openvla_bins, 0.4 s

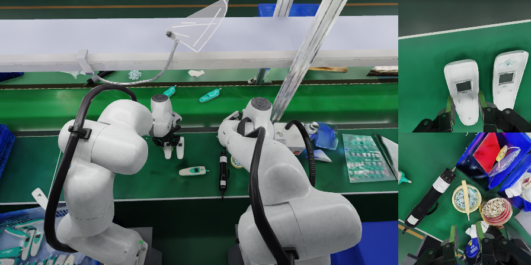R 201 73 1096, -2 50 87, 72 -59 36, 32. L -163 83 1251, 0 66 75, 100 -2 2, 39. Camera 1145, 1 -50 -87

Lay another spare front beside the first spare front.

128 128 128 128 128 128 94 129 128 129 128 128 128 0
